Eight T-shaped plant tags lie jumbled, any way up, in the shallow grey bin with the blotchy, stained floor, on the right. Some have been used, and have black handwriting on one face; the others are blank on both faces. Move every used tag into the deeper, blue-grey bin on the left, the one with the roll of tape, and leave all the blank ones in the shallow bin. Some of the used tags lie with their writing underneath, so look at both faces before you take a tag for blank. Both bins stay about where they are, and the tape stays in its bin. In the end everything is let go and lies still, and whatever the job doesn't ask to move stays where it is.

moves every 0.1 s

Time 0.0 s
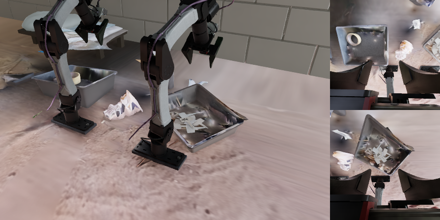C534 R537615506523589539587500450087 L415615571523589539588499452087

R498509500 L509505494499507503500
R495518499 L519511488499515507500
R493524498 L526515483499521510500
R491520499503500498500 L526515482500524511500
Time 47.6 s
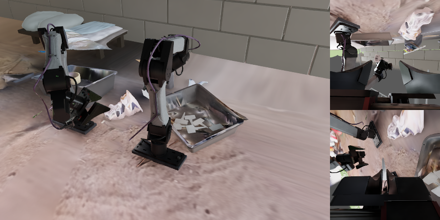C534 R478642503424562518564569533011 L436651484561568541450493586087

hold
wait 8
R491501507503495493490
R481501514505490487490
R474502521508487482490
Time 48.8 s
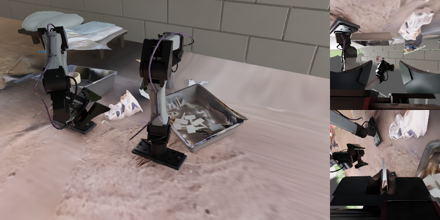C534 R473641504426566512564565542011 L436651484561568541450493586087

R475503527510489480490
R477505531512492479490
R477506535513494478490
R476507538514495479490
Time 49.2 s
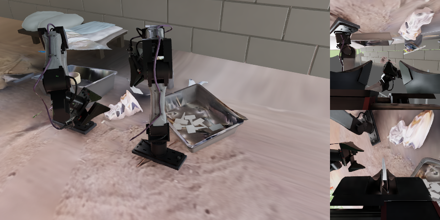C534 R462640509437577508565546561011 L436651484561568541450493586087

R476509541515496479490
R475510543518497481490
R474508545520497482490
R472506547522498484490
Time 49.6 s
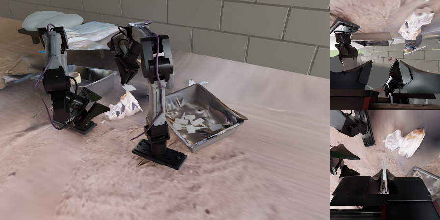C534 R452641516450585513562526574011 L436651484561568541450493586087

R471504549524498485490
R470504550525499488490
R469503550527500490490
R467501552528501493490
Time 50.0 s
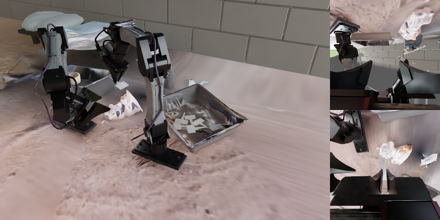C534 R442642524458587525557504582011 L436651484561568541450493586087

R465499553529501495490
R464497554528502497490
R463496555528502499490
R463495556526502501490
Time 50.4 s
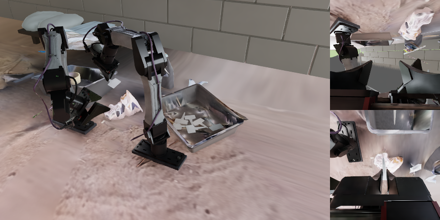C534 R432643532460583539552486584011 L436651484561568541450493586087

R462492557525502503490
R463490559522503504490
R464489559519503505490
R465489558516503505490
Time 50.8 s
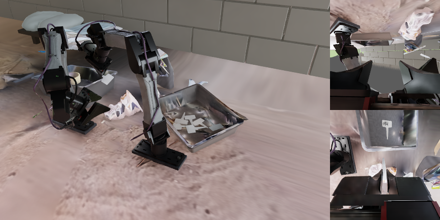C534 R422643544458577549551476582011 L436651484561568541450493586087

R466490556514503504490
R467492555512504504490
R468494553510504503490
R469496552509504503490
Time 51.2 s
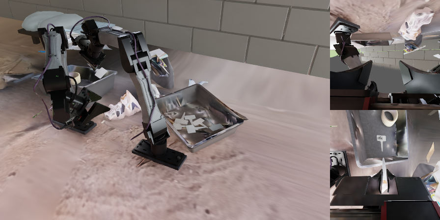C534 R412641557455571554552472580011 L436651484561568541450493586087

R471499550508504502490
R475506546506504501490
R476513544505504500490
R479524541504504500490
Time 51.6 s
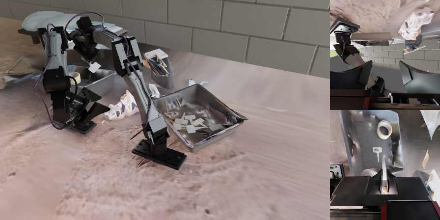C534 R402640570453567557553470579011 L436651484561568541450493586087

R482532539504504499490
R485540536504504499490
R485541536505504500490
R486542535505504501490
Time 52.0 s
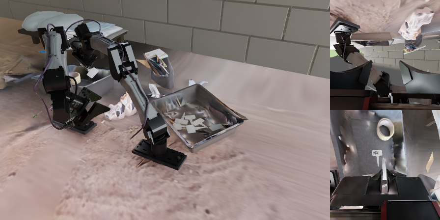C534 R398652576454570555552471580011 L436651484561568541450493586087

R485539537507504502490
R487538534507504502490
R489539531506504501490
R492527527506504502490
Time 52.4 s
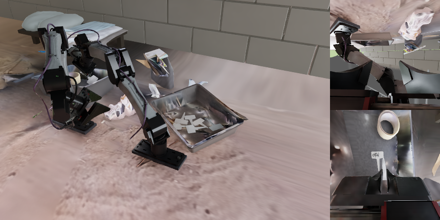C534 R395665579455572554552472581011 L436651484561568541450493586087

R494525525506504502490
R495524523506504501490
R495525523506504501490
R496524522506504501490
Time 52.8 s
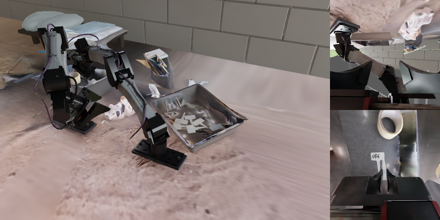C534 R393670581456572553552472581011 L436651484561568541450493586087

R498524521505504501490
R498520520506504501490
R497519520506504501490
R497520519505504501490
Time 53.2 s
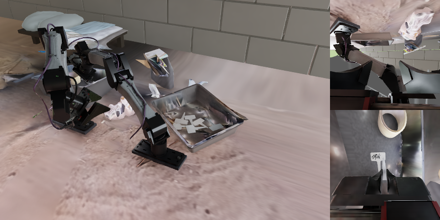C534 R393674581456573553551472581011 L436651484561568541450493586087

R499520520505504501490
R499519519505504501490
R499518519505504501490
R498516519506504501490
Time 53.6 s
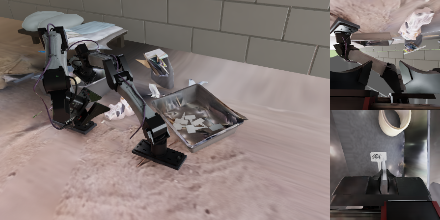C534 R393678582457574552551473581011 L436651484561568541450493586087

R498514518506504501490
R499512517506504501490
R500510518506504501490
R500509519506504501490
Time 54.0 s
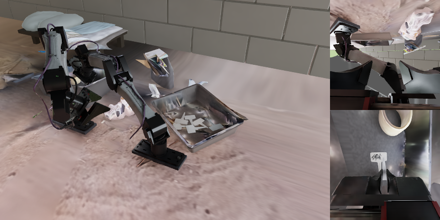C534 R393679582457574552551473581011 L436651484561568541450493586087

R500509518506504501490
R500510517506504501490
R501510514505504501490
R500506511504503501490
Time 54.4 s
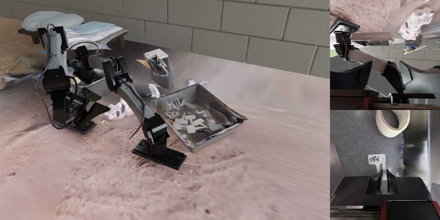C534 R392680585457572555553470579011 L436651484561568541450493586087

R500504507503502501490
R501506503
R501507501
R502506499
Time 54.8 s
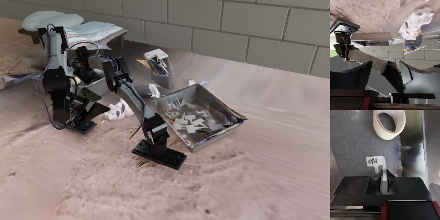C534 R392680586457569558554468578011 L436651484561568541450493586087

R502505499
R502505498
R502504498
R502504498
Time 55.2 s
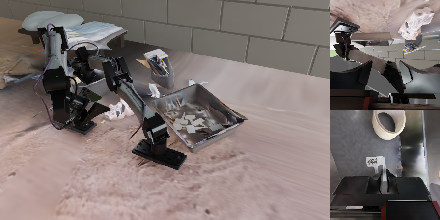C534 R392680587457569558554468578011 L436651484561568541450493586087

R502503497
R502503497
R502503497
R502503497
R502503497
R502503497
R502503497
R502502497
R502502497
R502502497498500499519
R502502497498500499518
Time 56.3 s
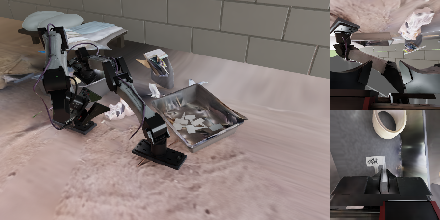C534 R392682586458571557554468578020 L436651484561568541450493586087

R501501498498500499516
R497493504
R494488507504500504500
R493485508505500504500
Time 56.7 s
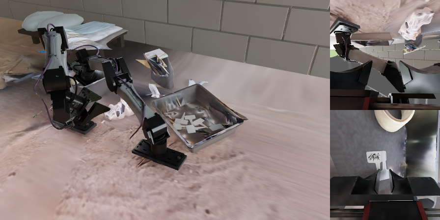C534 R394685584461574554553470579028 L436651484561568541450493586087

R493486508504500504500
R495463505506500505500
R498440502508500507500
R503423495508500506500
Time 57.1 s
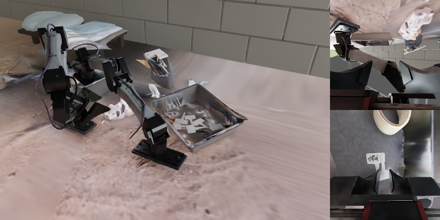C534 R394682585460573556553469579028 L436651484561568541450493586087

R503426495508500506500
R505411493509500507500
R514415481505500504500
R522421469
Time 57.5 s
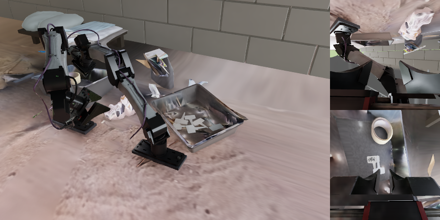C534 R394660583456566561555467576028 L436651484561568541450493586087

R529432460499500499500
R532439455498500499500
R532458454
R531474454498499498500
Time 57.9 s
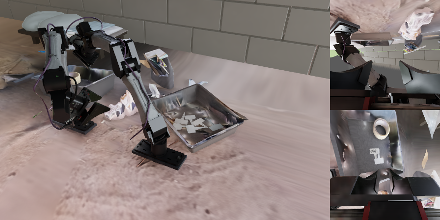C534 R404646572457568559555468577028 L436651484561568541450493586087

R530485456498499498500
R526486460
R525483461502499501500
R524479462503499503500
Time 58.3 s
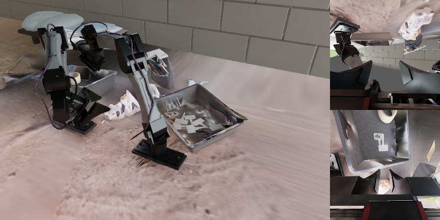C534 R414648559460574555553470579028 L436651484561568541450493586087

R523476463504499503500
R524478463504499503500
R526483463502502503500
R528488464501504503500
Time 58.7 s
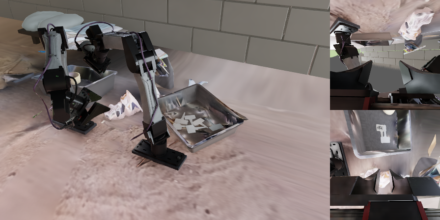C534 R422645548461574554554471579028 L436651484561568541450493586087

R532493468499510503500
R536497472497515503500
R540500477496520503500
R545503479494524503500
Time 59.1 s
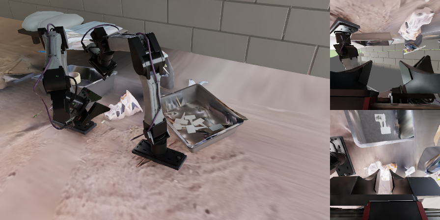C534 R430646540465575556564476573028 L436651484561568541450493586087

R550507479492526502500
R552509477491528502500
R552510474491528502500
R552511473491528502500
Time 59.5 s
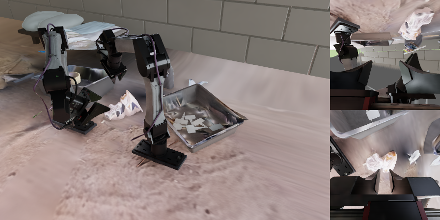C534 R444649537477579556582484555028 L436651484561568541450493586087

R551511473491528502500
R551511473492528502500
R550512472491528502500
R550513471491528502500
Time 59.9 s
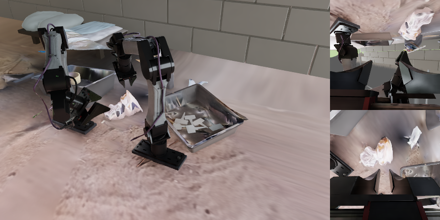C534 R457653532489583554595492532028 L436651484561568541450493586087

R549513471492527502500
R549514470492527502500
R548514469492527502500
R547513470492527502500
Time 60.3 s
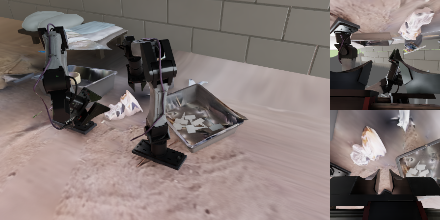C534 R471657527500587549600497505028 L436651484561568541450493586087

R547514469491527502500
R546515468491526502500
R544515467491526502500
R542515466491525503500
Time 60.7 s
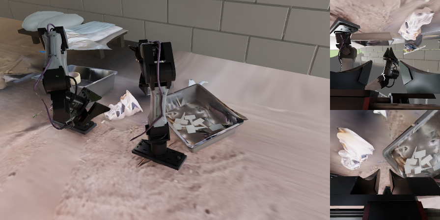C534 R485661522510590542597500476028 L436651484561568541450493586087

R540515466492525504500
R539515466492525504500
R536515465492524505500
R534515466492524506500
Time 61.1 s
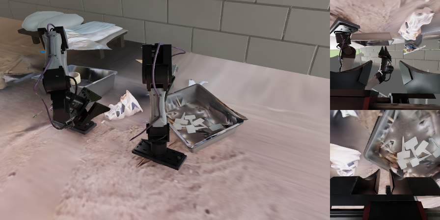C534 R499665517517593533586502449028 L436651484561568541450493586087

R533516466492524506500
R531516466492524507500
R530516467492523507500
R528518467491523507500
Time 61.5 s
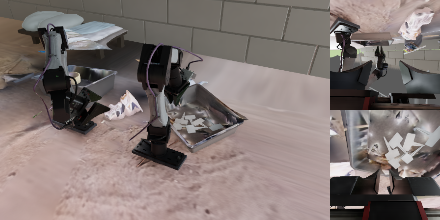C534 R513667512521594526568505427028 L436651484561568541450493586087

R527520467490523508500
R525522466490522509500
R525521467491523509500
R524520469492523509500
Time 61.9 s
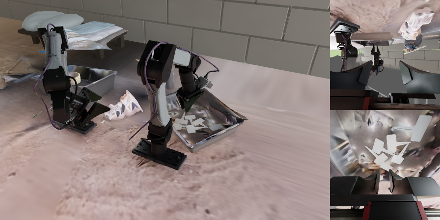C534 R526672505521597514545503411028 L436651484561568541450493586087

R523519471492523508500
R524517474493523508500
R522516479495521507500
R520514485497517505500
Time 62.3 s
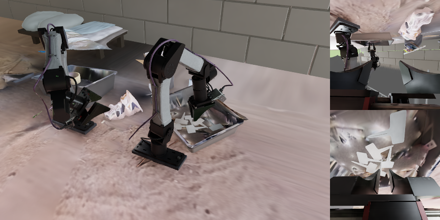C534 R535679497516599502521498402028 L436651484561568541450493586087

R515511491499514503500
R507506495500508502500
R503506498500505501500
R500507499
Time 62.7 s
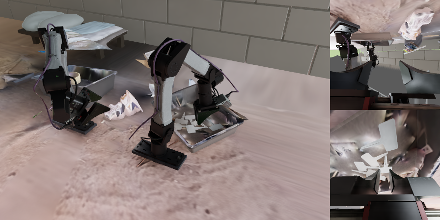C534 R539683496515599500511498401028 L436651484561568541450493586087

R498510498500502502500
R497510496
R495510494
R493511492498501503500
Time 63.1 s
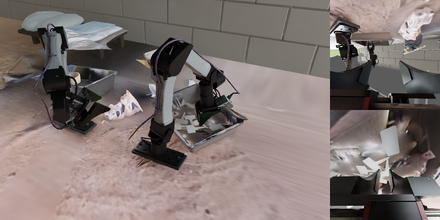C534 R542685497516599501509500400028 L436651484561568541450493586087

R491512491498501503500
R490514489497501504500
R488511489497501504500
R488509489497501504500
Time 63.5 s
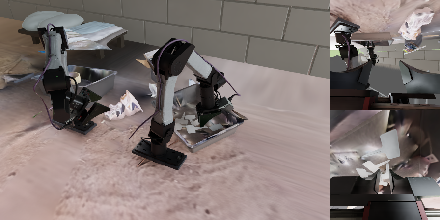C534 R543687497516599501508500400028 L436651484561568541450493586087

R487506489497500504500
R486506489497500504500
R486506488497500504500
R486505488497500504500
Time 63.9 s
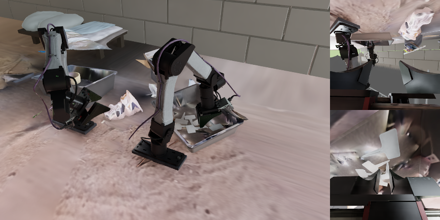C534 R542688497515599501508499400028 L436651484561568541450493586087

R488503490497500504500
R493500494
R495498496
R495498496
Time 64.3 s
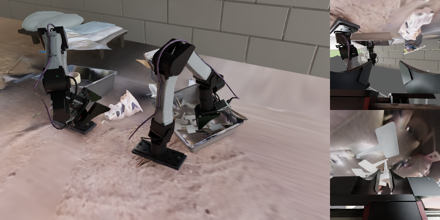C534 R540689495514599499508498400028 L436651484561568541450493586087

R496498496
R497498498
R499498499
R500498500
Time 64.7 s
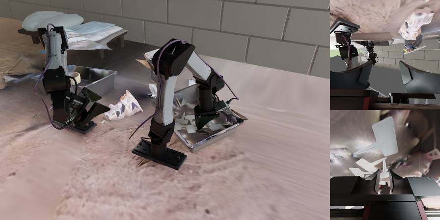C534 R539689495512599498508497400028 L436651484561568541450493586087

R501498501
R501498501
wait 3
R501503500
R501505501
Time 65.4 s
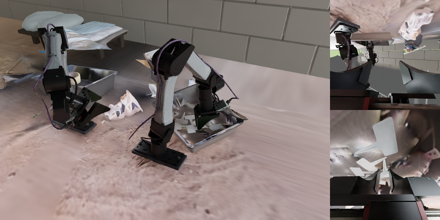C534 R539689494512599498508497400028 L436651484561568541450493586087

R501507501
R501509501
R502511502
R504512503
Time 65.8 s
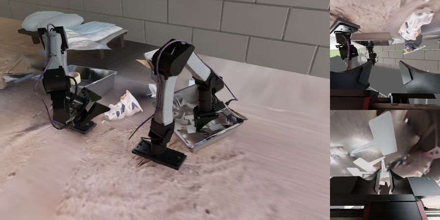C534 R538690494512599498508497400028 L436651484561568541450493586087

R505510505501500498471
R505508505501500499471
R504508504501500499486
R504508504501500499489
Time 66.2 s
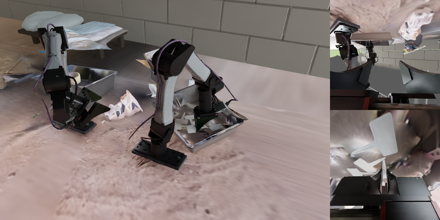C534 R538690494512599498508497400012 L436651484561568541450493586087

R504508503501500499489
R504508503501500499489
R502483503
R500459503501499500490
R494443504502497502490
R488431506505496503490
R473440504506493507490
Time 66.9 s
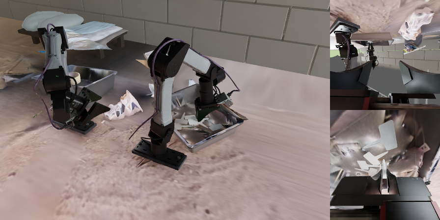C534 R539678496513599503508502400012 L436651484561568541450493586087

R460452500505491512490
R451462500504488515490
R449464503506486516490
R451462505508486515490
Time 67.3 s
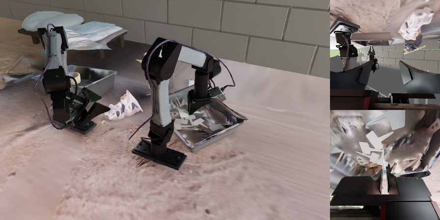C534 R528669497500600508515508401012 L436651484561568541450493586087

R452461506509486514490
R451460506508487514490
R450461506508486515490
R450461505508487516490
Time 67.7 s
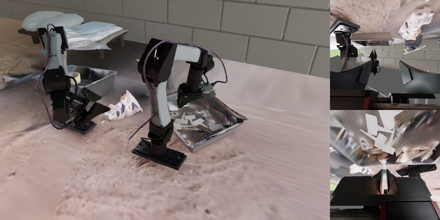C534 R515662500486598514523517404012 L436651484561568541450493586087

R450461504508487516490
R450460504507488516490
R450459504507488516490
R450459503507488517490
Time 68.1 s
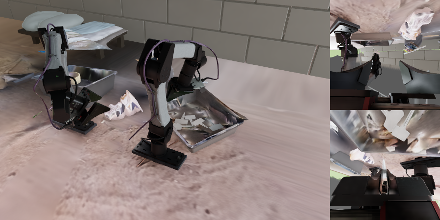C534 R503655502470594517530526408012 L436651484561568541450493586087

R449459502506489517490
R449458501506489518490
R449457501505490518490
R463465499504494514490
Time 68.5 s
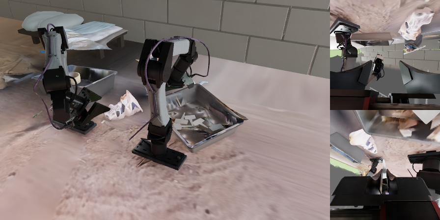C534 R490648505455588517536535414012 L436651484561568541450493586087

R465467499503495513490
R467468498502495512490
R466467499503494512490
R474471498502496510490
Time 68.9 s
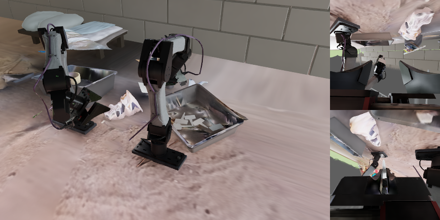C534 R482644506447583516537540416012 L436651484561568541450493586087

R478474498501497509490
R479476497501498509490
R479476498501497508490
R481477497501497508490
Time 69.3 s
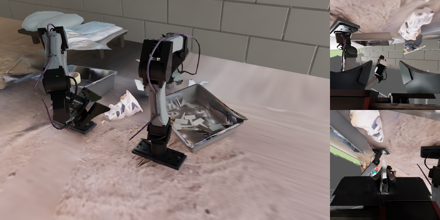C534 R478641506442580516536543417012 L436651484561568541450493586087

R483477497501497507490
R483478497500497507490
R483479497500497507490
R483479497500497507490
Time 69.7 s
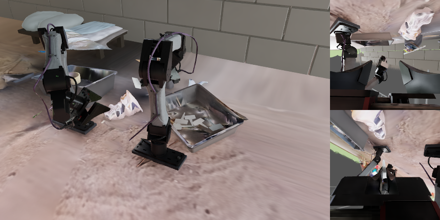C534 R475639506439578515536545418012 L436651484561568541450493586087

R487481497500498506490
R489483497500498505490
R491484497500499504490
R492485497499499504490
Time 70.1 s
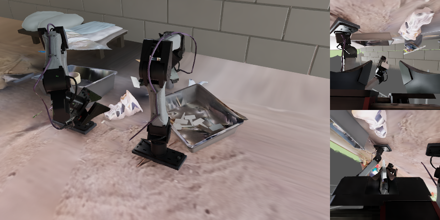C534 R474639507438577515536545418012 L436651484561568541450493586087

R492485497499499504490
R492485497500498504490
R493488497500498503490
R496493496
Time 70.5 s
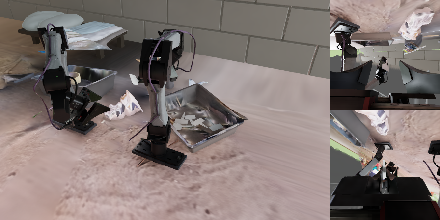C534 R473635506436575515536546419012 L436651484561568541450493586087

R498497497
R499498498
R500499500
hold
